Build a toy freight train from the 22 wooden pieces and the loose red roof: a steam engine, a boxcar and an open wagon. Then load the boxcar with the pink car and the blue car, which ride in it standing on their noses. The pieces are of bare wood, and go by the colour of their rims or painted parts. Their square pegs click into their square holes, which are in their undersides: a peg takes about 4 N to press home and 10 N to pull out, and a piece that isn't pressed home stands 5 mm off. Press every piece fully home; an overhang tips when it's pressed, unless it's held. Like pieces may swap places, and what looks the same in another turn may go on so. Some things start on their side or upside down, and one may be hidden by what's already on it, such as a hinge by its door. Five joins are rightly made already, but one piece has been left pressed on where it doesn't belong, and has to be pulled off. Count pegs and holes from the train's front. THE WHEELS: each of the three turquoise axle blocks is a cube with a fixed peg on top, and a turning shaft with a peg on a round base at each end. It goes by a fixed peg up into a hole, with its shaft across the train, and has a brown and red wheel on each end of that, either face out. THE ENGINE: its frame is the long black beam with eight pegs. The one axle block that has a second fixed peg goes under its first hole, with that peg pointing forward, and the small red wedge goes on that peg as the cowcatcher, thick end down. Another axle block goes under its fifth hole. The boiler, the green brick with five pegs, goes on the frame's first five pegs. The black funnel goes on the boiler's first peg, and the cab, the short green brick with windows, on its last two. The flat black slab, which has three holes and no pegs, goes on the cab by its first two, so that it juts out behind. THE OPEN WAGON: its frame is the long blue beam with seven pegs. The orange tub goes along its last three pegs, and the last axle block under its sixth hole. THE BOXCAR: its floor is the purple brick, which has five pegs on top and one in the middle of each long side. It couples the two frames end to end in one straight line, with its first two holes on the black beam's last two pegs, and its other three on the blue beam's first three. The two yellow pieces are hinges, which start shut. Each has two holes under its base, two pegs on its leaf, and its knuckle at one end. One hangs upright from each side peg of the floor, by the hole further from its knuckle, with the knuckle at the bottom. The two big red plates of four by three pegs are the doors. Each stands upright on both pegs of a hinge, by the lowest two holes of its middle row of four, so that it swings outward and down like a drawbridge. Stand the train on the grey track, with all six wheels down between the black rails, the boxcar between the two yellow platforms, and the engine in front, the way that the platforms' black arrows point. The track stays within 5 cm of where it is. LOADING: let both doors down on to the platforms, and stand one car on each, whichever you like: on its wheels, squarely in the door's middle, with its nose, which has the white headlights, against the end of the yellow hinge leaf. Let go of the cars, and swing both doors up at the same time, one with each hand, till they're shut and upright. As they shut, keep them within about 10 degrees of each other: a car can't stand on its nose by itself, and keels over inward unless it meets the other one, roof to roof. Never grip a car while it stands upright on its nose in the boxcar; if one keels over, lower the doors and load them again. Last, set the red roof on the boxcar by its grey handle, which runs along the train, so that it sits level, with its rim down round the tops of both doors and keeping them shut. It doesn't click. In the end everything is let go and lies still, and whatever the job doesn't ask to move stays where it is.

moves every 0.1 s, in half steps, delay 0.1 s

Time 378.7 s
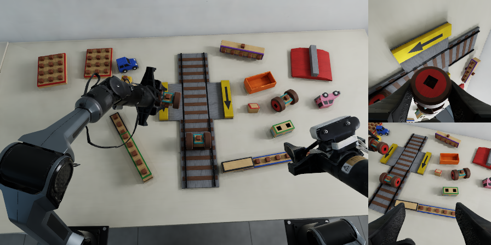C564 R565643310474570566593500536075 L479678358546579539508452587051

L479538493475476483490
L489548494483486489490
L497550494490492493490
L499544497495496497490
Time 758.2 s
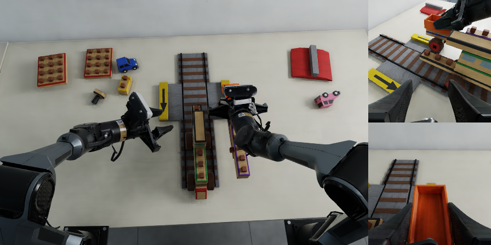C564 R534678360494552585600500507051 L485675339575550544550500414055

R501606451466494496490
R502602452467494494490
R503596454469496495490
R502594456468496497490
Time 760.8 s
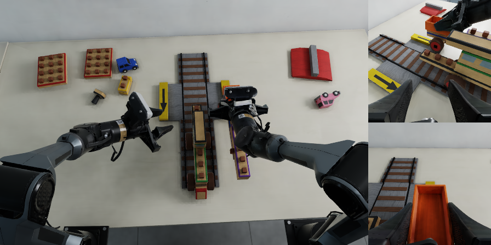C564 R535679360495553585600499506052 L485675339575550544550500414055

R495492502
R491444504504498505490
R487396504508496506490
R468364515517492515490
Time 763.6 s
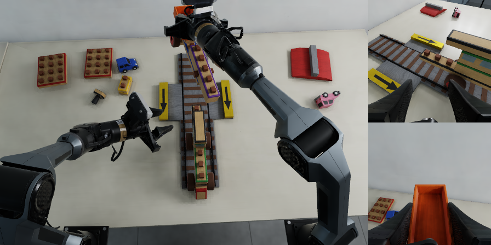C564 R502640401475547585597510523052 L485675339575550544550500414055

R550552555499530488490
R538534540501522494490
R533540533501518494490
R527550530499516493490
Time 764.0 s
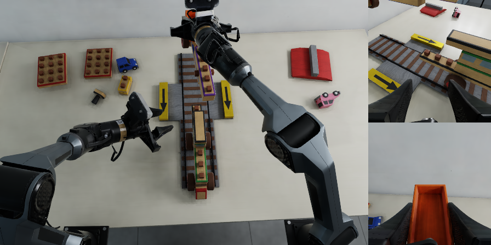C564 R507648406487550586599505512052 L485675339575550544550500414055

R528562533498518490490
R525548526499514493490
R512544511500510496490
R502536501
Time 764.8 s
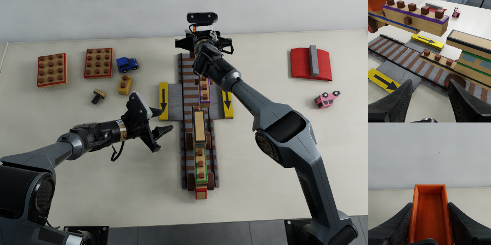C564 R511665408498552585600499502052 L485675339575550544550500414055

R483518494
R485514494
R487512495
R487514495
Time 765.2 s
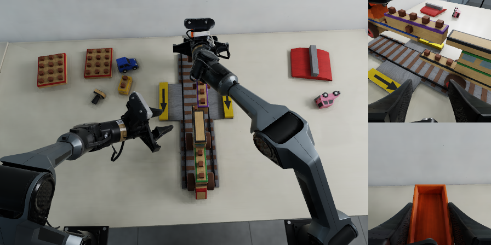C564 R510668407498552585600499503052 L485675339575550544550500414055

R487514495
R488512496
R490506497
R492502498
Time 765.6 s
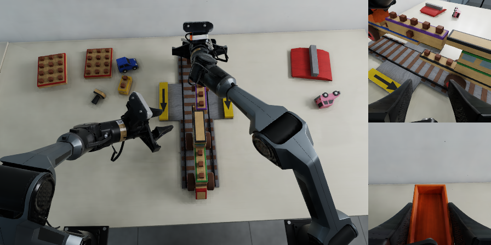C564 R509670407498552585600499503052 L485675339575550544550500414055

R493500501
R493498501
R493498501
R493498501
R491498500
R491498500
R494498499
R496496500
R496498500
R496498500
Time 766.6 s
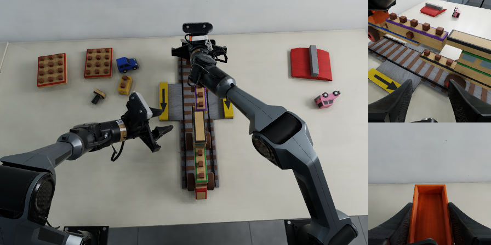C564 R508670407498551586600499503052 L485675339575550544550500414055

R496498500
R496498500
R496498500
R496498500
R496498500
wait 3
R495508497
R491516495499500502490
R490522493
R494518495
R496518495
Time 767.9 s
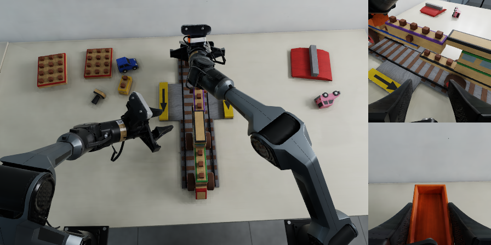C564 R507672406497551586600500503052 L485675339575550544550500414055

R496516495
R497514496
R498514495
R498514495
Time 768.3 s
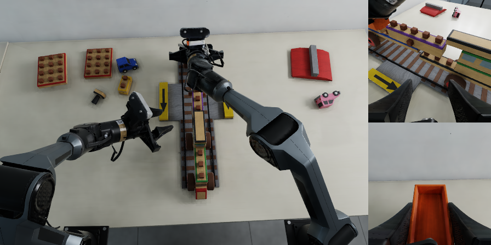C564 R506674405497551586600500503052 L485675339575550544550500414055

R498512495
R497508496
R499506497
R501504498
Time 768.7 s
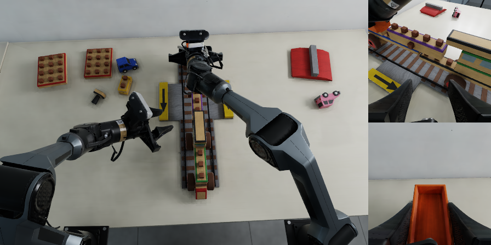C564 R506675405497551586600500504052 L485675339575550544550500414055

R501504498
R501504498
R501504498
R501504498
R503504499
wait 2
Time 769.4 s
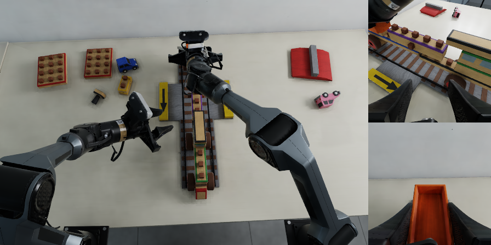C564 R506675405497552586600500504052 L485675339575550544550500414055

hold
hold
R502500501
R504498502
R504500502
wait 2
R502500501
hold
R504502502
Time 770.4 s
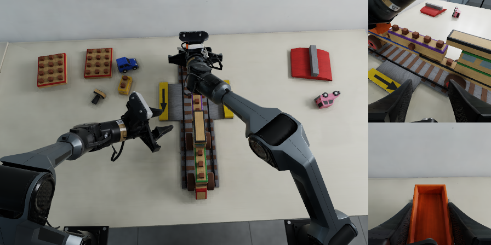C564 R506676404497552586600500504052 L485675339575550544550500414055

R504502502
R504504502
R504504502
R504506502
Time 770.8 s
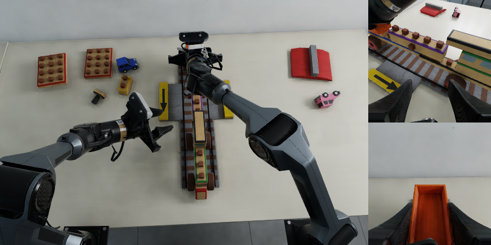C564 R506676404496551586600500504052 L485675339575550544550500414055

R504506502
R502506501
R502506501
R502504501
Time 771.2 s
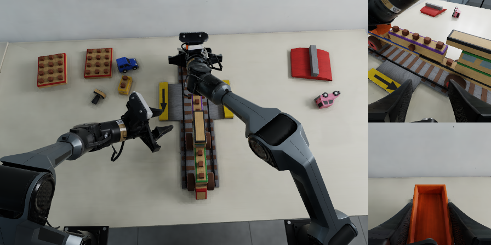C564 R506677404497551586600500504052 L485675339575550544550500414055

hold
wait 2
R502506501496500500490
R504510502
R503512504493500501490
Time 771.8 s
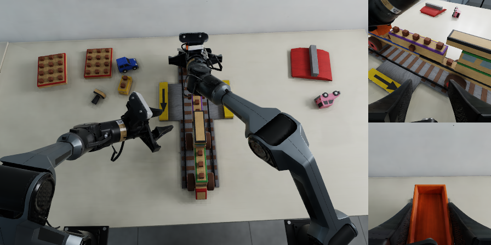C564 R506678404496553585600500504052 L485675339575550544550500414055

R503512506493500501490
R504510505
R504506505
R505504503
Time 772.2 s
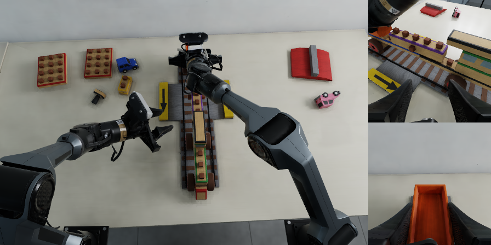C564 R506679405496554584600500505052 L485675339575550544550500414055

R504502502
R504502502
R505504503
R504504502
R504504502
R505504503
R504504502
R504504502
R504504502
R505504503
R505504503
R504502502
R504504502498502499526 L514476489506506497460
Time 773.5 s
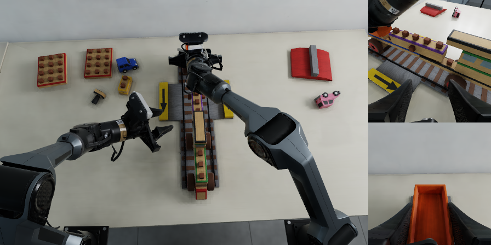C564 R506679405496555584600500505052 L485675339575550544550500414055

R506506501498502499526 L529450479512512495460
R506508501496502498521 L540428471515518492460
R507512499 L534442473513516493479
R507512499 L538442466511518492500
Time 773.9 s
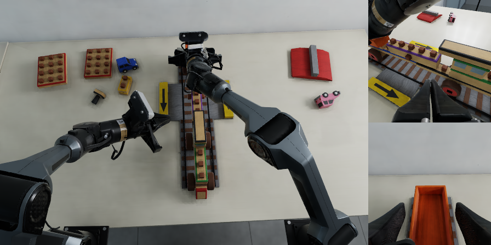C564 R505678405495554584600501505076 L489668337578546542545505411000

R509514500 L543440457511520492500
R509514500 L551434450511524492500
R510514498 L554436440511528492500
R512516499 L555444434505530494500
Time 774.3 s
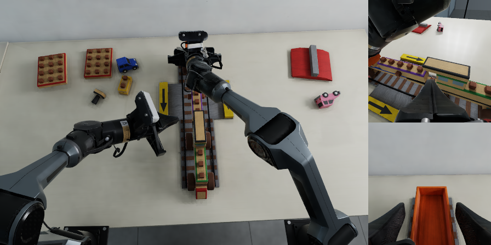C564 R505677405495554584600501505076 L495659330584541536535510407000

R512516499 L555450429505530496500
R511490483495504497500 L551466427499530497500
R510466467495504497500 L548480428495530497500
R510444454495504497500 L545490426491530500500
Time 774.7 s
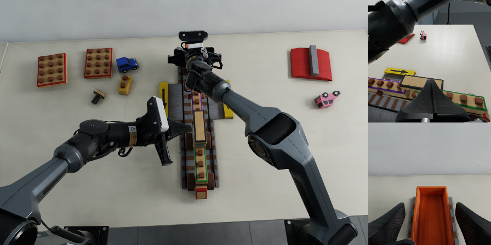C564 R506676404495555583600501505076 L503654320589540523520510403000

R508456463495504497500 L532492447494522499500
R505476446486504497500 L527506451492520503500
R509496426475506496500 L528518449488522505500
R515502409467510494500 L532530442483524507500
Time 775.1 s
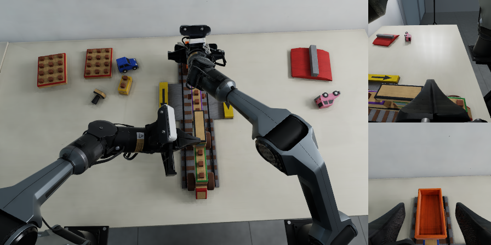C564 R506667397496558581600502503076 L508655312590542511509507401000

R512506432473508495500 L523524456487518504500
R512508429473506495500 L514534473492510503500
R507512420471502496500 L507544486496506500500
R510512406466502496500 L506558489
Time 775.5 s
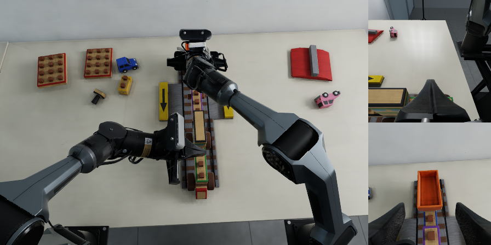C564 R507666385500569573600501499076 L511661308589545502501501400000

R508510428473502495500 L505544491
R505512426473500495500 L505532491
R505512417471498496500 L505526491
R507512407466496496500 L505528491
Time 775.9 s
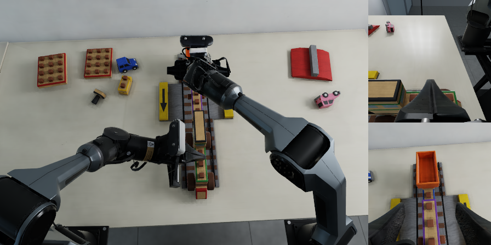C564 R507665374500578563600501498076 L511668307589546501501501400000

R507512425473498495500 L505522491
R504516432477496497500 L505512491
R505520437478496495500 L505504491
R504520439479496496500 L503500490
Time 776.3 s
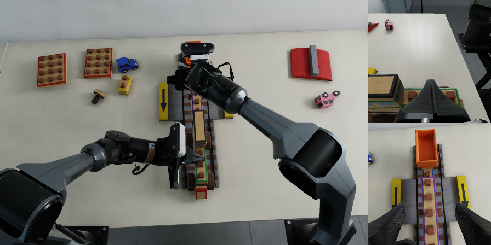C564 R507665364499585553600501500076 L511671307589546501501501400000

R503518445481496497500 L503500490
R504516457484496496500 L503500490
R506522471488498496500 L503500490
R506526480491500495500 L503500490
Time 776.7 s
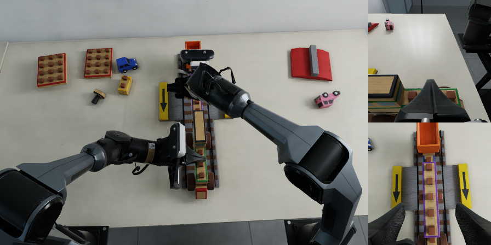C564 R508666358499588548600501501076 L511671307589546501501501400000

R505530487493500496500 L502500492
R503530490 L503500495
R502532492
R499534493
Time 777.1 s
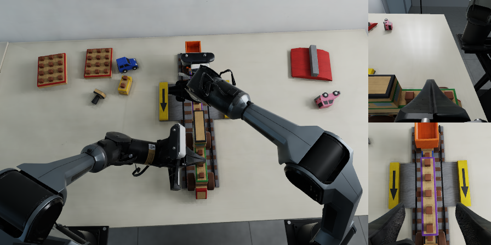C564 R508668357499588547600500502076 L511671306589545501500500400000

R499528493
R499524493
R501522494
R501522494
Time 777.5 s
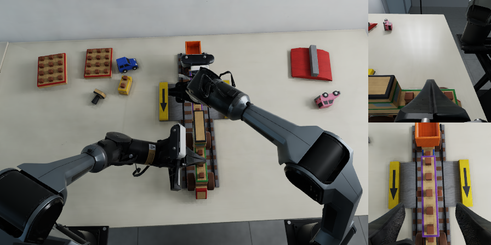C564 R508669357498588547600501502076 L512671306589545500500500400000

R502520492
R502520492
R504522493
R504522493
R501520494
R501518494
R501518494
R501518494
R501518494
R501518494
R503518495
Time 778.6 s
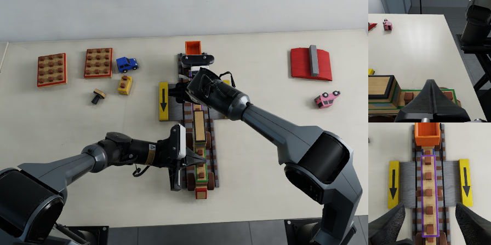C564 R508670357499588547600501502076 L512671306589545500500500400000

R500514496
R499508497
R499504497
hold
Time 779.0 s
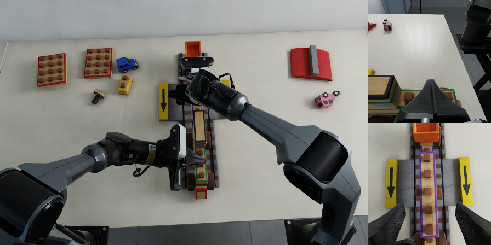C564 R508671356500589546600500502076 L512671306589545500500500400000

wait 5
R500502500500500500460
R500502500500500500460
R500502500500500500460
R500500500500500500460
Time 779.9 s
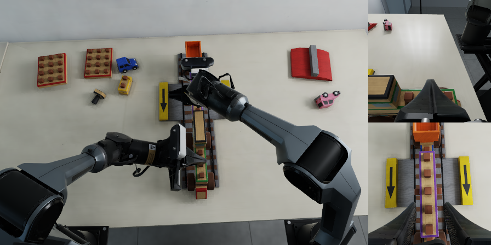C564 R508671356500589545600499501030 L512671306589545500500500400000

R500500500502500501471
R500500500502500501489
hold
R499496502
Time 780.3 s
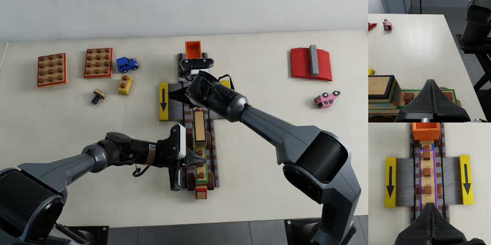C564 R508672356500589545600500501000 L512671306589545500500500400000

R499494502
R501494503
R501494503
R501494503
R501494503
R501494503
R501494503
R501496503
R501496503
R500496500
hold
R500496500
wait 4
R497502501 L498508504
R496506503 L496518507
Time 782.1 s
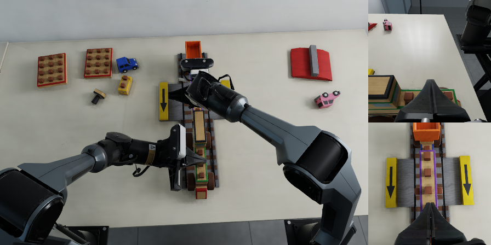C564 R508672356500589546600500501000 L512672306589545500500500400000

R496510503 L496520507
R496514503 L497518505
R499518502 L494518503499498502500
R500520500 L491520504500498504500
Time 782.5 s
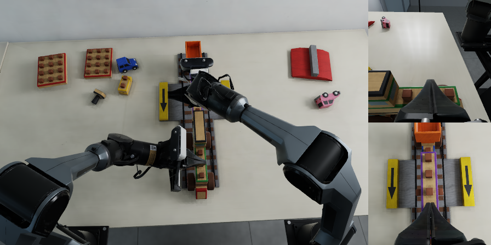C564 R507672357499588547600501502000 L511675306589545499499500400000

R505534494494500495500 L489520503499498506500
R510544489490502493500 L488520505498496508500
R516564481486502488500 L479538505497496514500
R519578476481504485500 L471556503496494521500
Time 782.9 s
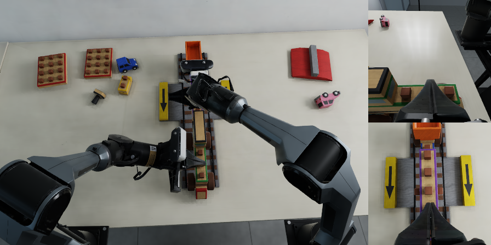C564 R508675356500589545600499502000 L511675306589546499499500400000

R522588471477506484500 L463574501497494528500
R531606462473506479500 L455590499495494536500
R528602463474506480500 L457586500494494533500
R526596466475506483500 L460582504495492531500
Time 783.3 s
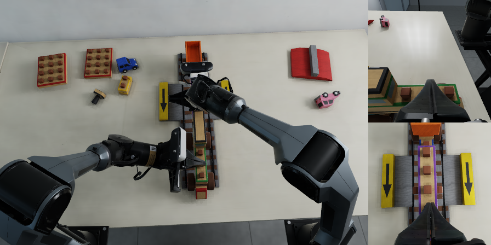C564 R508676356501589545600498502000 L511675306589545499499500400000

R528592467477506484500 L461582502495492531500
R528592467477506484500 L459580501495494531500
R519568476482504486500 L469560504496494525500
R512544486488502492500 L477542506498494517500
R506526492493502496500 L485526508499496511500
R498506499497500501500 L492510507498496504500
R497498501499500502500 L493508505
R495494502501500503500 L493508505500496504500
R494490503503500504500 L495506506
R491488504 L495506506501498503500
R494486503 L495500506
R494486503 L496494507500498500500
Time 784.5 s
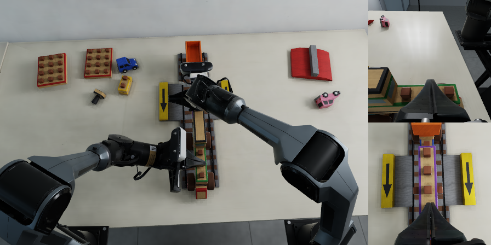C564 R508675356500589545600499502000 L511675306589545499499500400000

R496488503 L496490507
R497488501 L499484506501498498500
R498490499 L499484506
R499492497 L499486506
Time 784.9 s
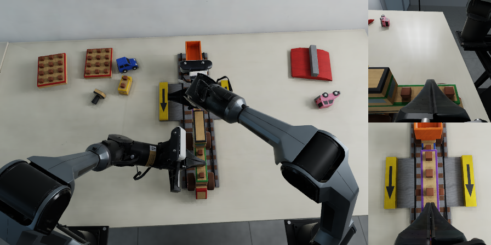C564 R507674357499589546600500502000 L511675306589545499499499400000

R501494498 L499488506
R501496498 L499488506
R501496498 L499488506
L497492505
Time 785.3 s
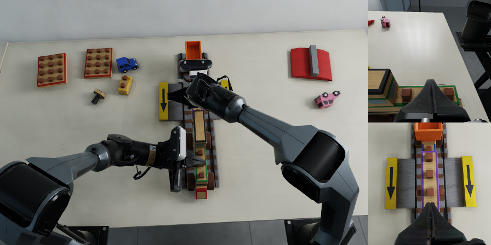C564 R507674357499589546600500502000 L511674306589545499499499400000

L497494505
L498494504
L498494504
L498494504
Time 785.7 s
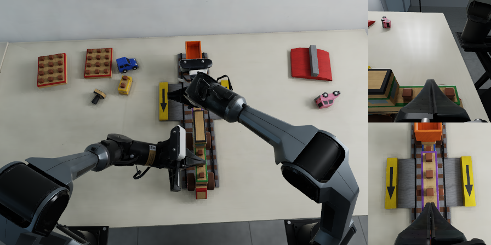C564 R507673357500589546600500502000 L511674306589545499500499400000

L498494504
L498494504
L498494504
L501494503
L501496503
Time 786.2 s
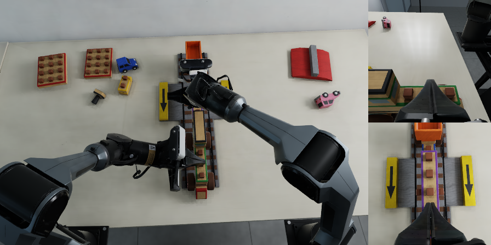C564 R507673356499589546600500502000 L511673307589545500500500400000

hold
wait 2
L494470503501498498540
R498502499 L488440505502496496540
L483422507502496496540
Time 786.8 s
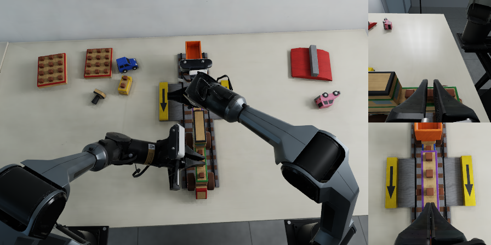C564 R507673356499589546600500502000 L510667307590544501501501400038

L471426517506490492526
L459434526510486489512
L452440536514482487500
L466464523509488491500
